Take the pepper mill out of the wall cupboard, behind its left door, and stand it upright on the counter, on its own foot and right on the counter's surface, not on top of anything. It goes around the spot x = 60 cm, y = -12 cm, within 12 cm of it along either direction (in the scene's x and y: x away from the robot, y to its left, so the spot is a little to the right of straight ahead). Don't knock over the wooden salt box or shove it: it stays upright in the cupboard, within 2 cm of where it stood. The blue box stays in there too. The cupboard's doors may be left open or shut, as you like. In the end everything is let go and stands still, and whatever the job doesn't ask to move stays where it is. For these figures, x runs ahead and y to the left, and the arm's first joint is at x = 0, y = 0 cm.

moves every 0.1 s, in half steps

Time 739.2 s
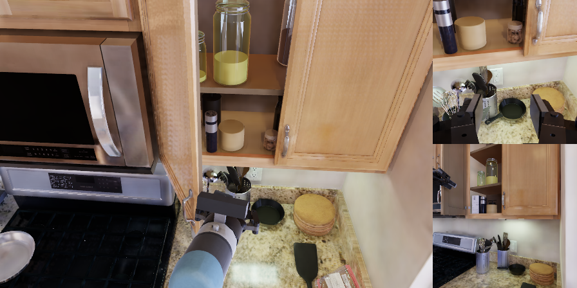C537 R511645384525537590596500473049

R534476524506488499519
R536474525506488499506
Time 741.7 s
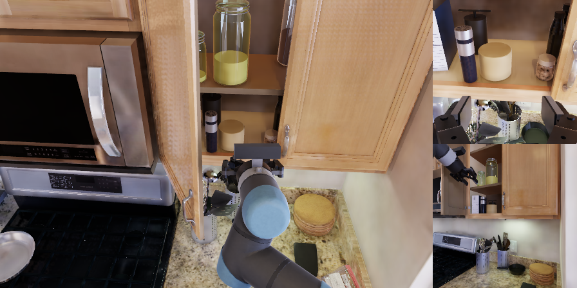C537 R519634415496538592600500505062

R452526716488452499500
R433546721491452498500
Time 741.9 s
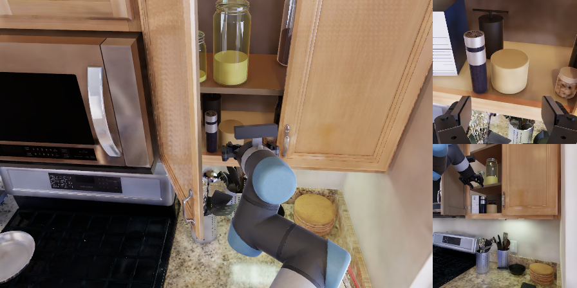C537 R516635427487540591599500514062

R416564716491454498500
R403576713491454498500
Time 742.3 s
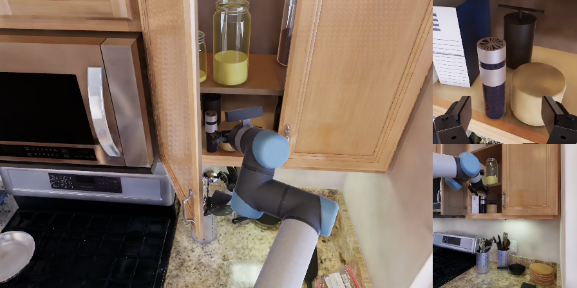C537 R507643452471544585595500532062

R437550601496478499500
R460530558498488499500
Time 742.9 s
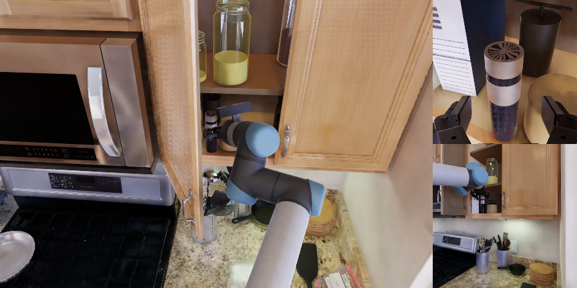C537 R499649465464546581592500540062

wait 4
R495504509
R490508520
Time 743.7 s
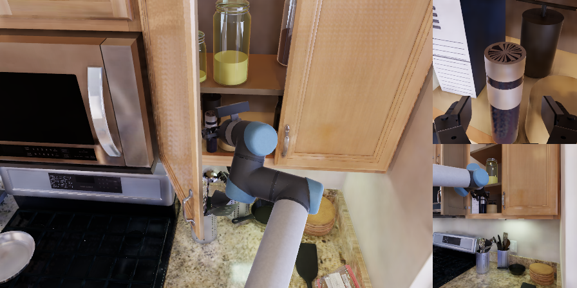C537 R499650466464546581591500540062

R484512528
R484510531
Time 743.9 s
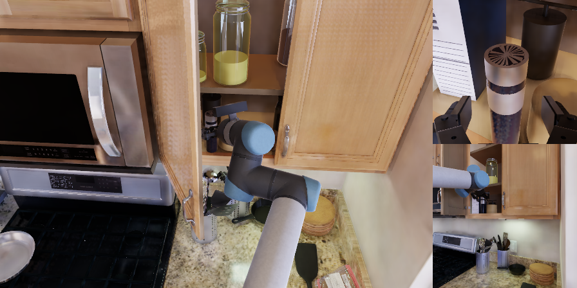C537 R497650468464546581591500540062

R484510533
R485510536
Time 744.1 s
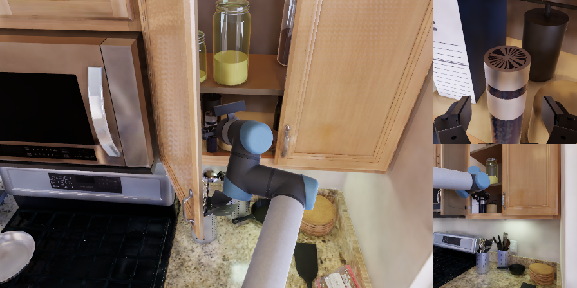C537 R496651470464546581591500540062

R485508536
R486508532
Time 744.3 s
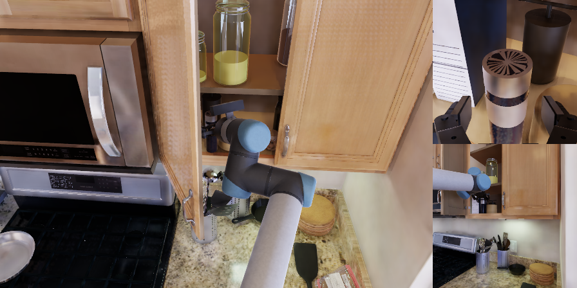C537 R495652473464546581591500540062

R488504529500500500488
R489502524500500500488
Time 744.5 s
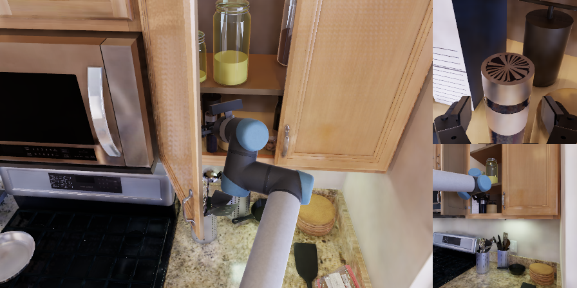C537 R495652475464546581591500541062

R492502517500500500460
R496500512500500500460
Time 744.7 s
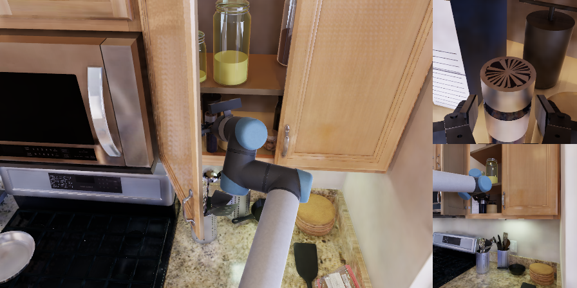C537 R494652476464546581591500541050

R498500506500500500460
R499500504502500501460
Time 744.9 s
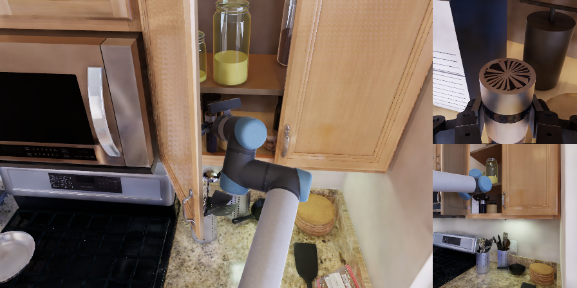C537 R494652476464546581591500541036

R499500502502500501464
R500500500502500501464
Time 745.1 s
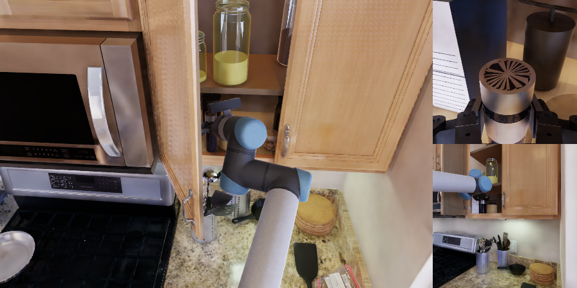C537 R494652476464546581591500541036

R500500500500500500464
hold
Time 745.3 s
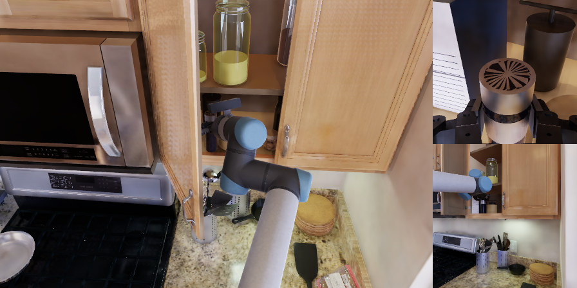C537 R494652476464545581591500541036

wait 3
R502490497
R502480494
R507472488
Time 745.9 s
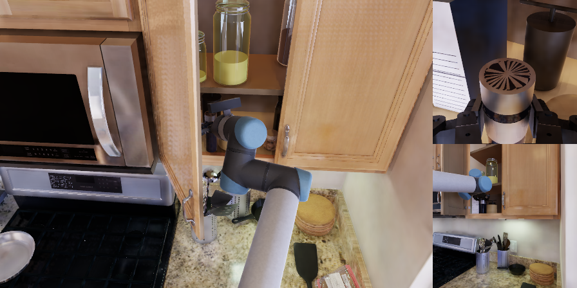C537 R494652476464546581591500541036

R509464482
R512458474
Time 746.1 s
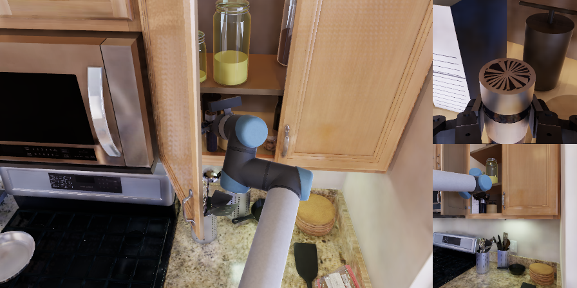C537 R494651476464546581591500541036

R512456471
R510462475
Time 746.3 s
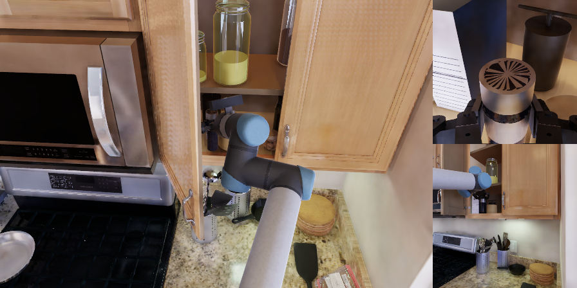C537 R495649474464547581591500541036

R506470482
R504478488
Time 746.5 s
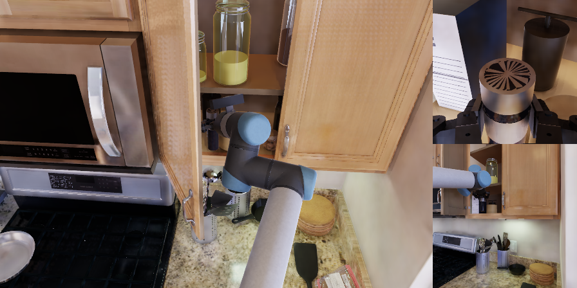C537 R495648473464547581591500541036

R502482491
R503484492
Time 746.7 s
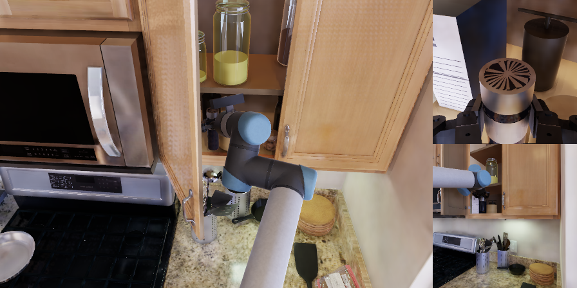C537 R495647473464547581591500541036

R502486494
R502488494
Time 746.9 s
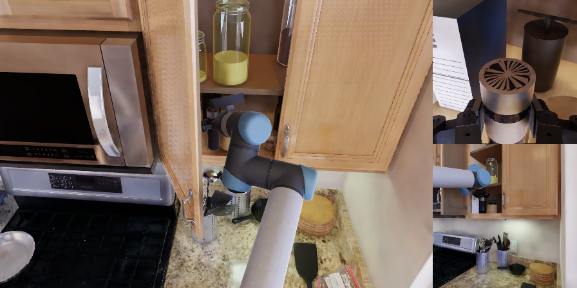C537 R496647473464546581591500541036

R501490496
R500494497
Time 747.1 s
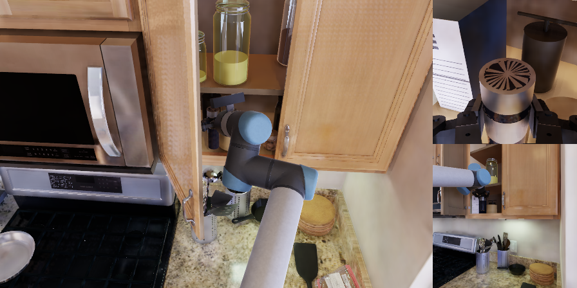C537 R496646472464546581591500541036

hold
hold
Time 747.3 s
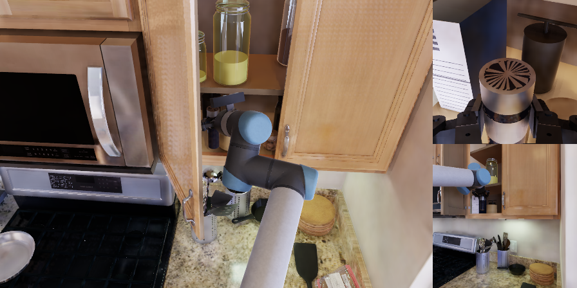C537 R496645472464546581591500541036

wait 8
R510504487499502502490
R538504448499510502490
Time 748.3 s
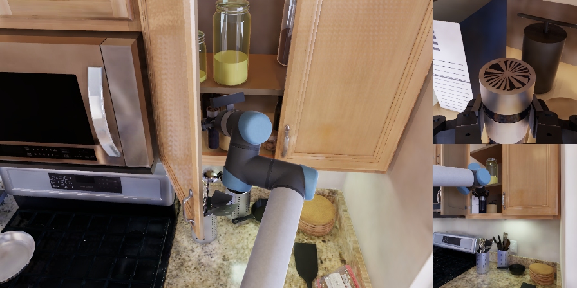C537 R496646472464546581591500540036

R569512394499520502490
R595522341500530500490
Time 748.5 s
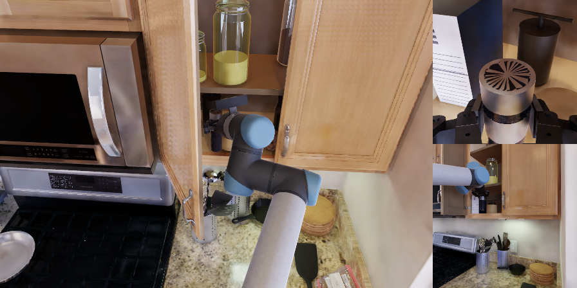C537 R498646469466546582592500539036

R605536306500536500490
R597548299502538501490
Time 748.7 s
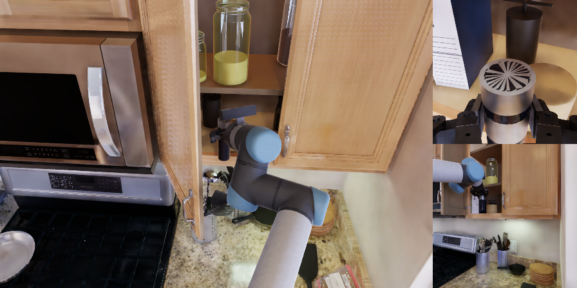C537 R504647459471546584595500533036

R574548329502532501490
R547538380502522501490
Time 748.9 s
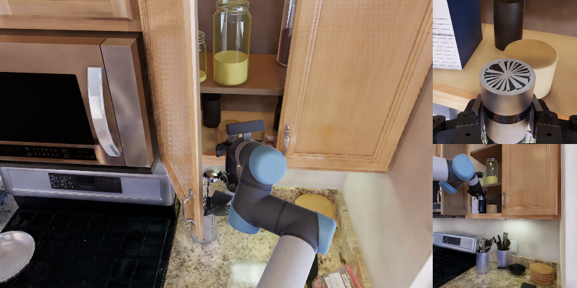C537 R511650445479546586597500524036

R526526427500514500490
R515516461500508500490
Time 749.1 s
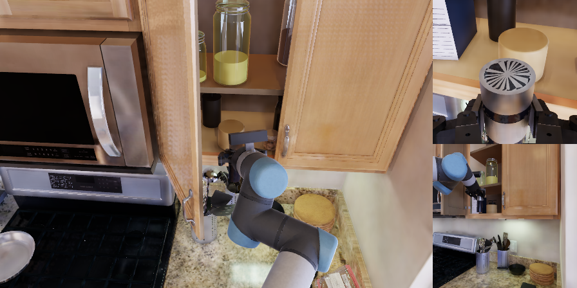C537 R512652440481545587598500521036

R507508481
R505506491
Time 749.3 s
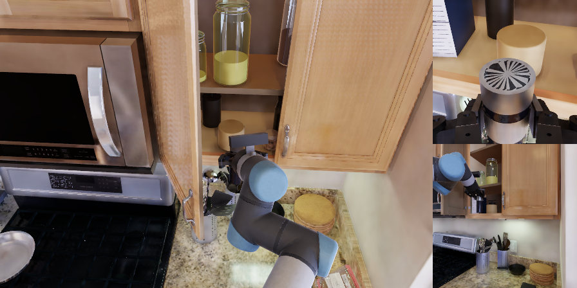C537 R513653438483545587598500519036

R504504495
R502502497
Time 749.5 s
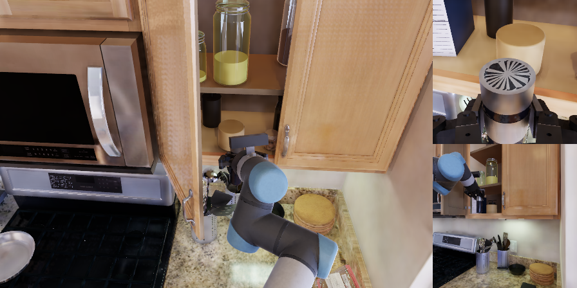C537 R513653438483545587598500519036

hold
hold
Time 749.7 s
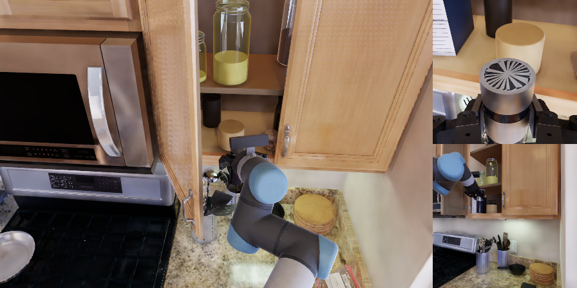C537 R513653438483545587598500519036

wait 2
R505508506
R518536519
R542578537498498499490
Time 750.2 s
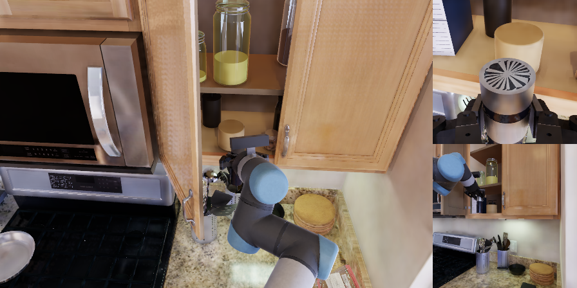C537 R514654438483545588598500519036

R567632557
R592688571
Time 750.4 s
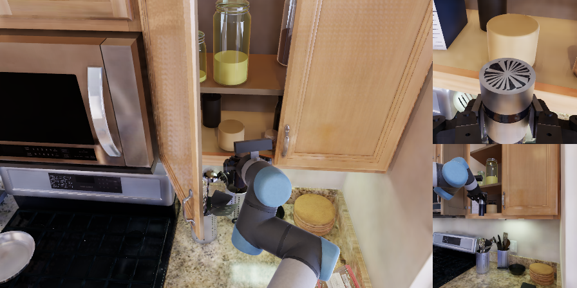C537 R518661441483546587598500519036

R609740574498496499490
R589700559
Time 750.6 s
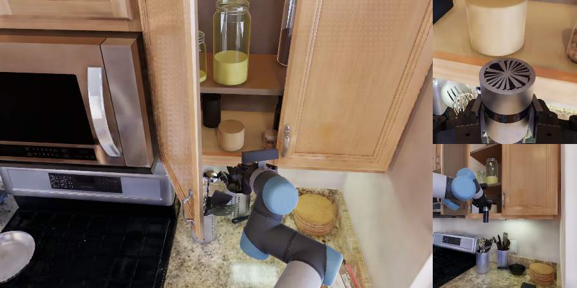C537 R524673446483546587598500520036

R593732549
R594762535497496500490
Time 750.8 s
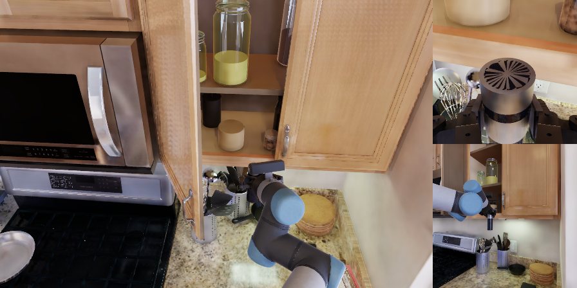C537 R530686449482546587598500520036

R573714523
R575748508
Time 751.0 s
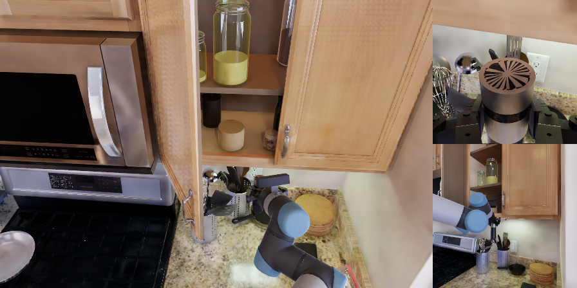C537 R535701451482546587598500521036

R568770487499496502490
R551718484
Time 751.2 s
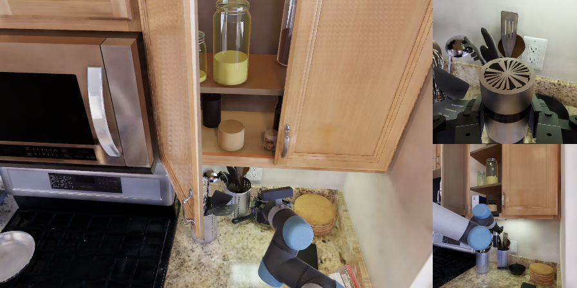C537 R538711451481547586598500521036

R544738466
R532744449500496500490
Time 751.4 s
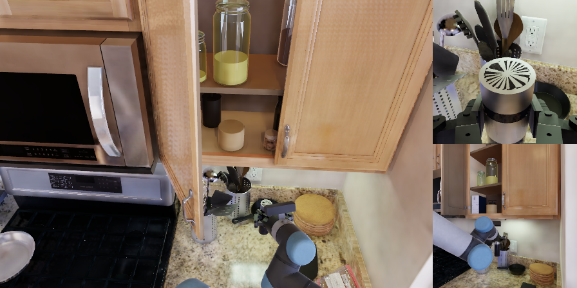C537 R542729449481547586598500522036

R520694455
R511700440
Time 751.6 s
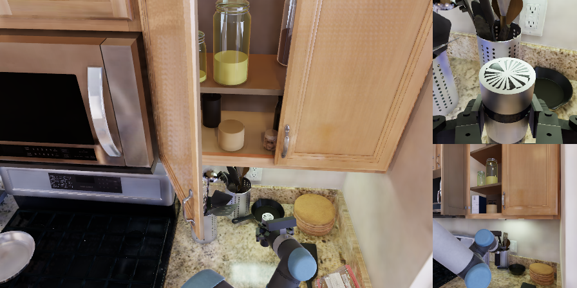C537 R544740447480547586597500522036

R499692429502496501490
R491688420
